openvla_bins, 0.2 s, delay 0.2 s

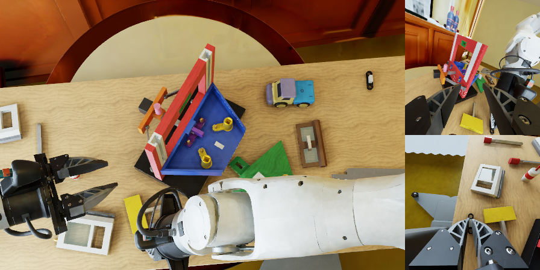R -87 199 956, -50 33 81, -16 -95 28, 5. L -161 69 869, 92 -24 31, 38 72 -58, 43. Camera 1064, 0 -29 -96

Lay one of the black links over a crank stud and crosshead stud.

128 126 121 128 128 128 0 128 128 128 128 128 128 139
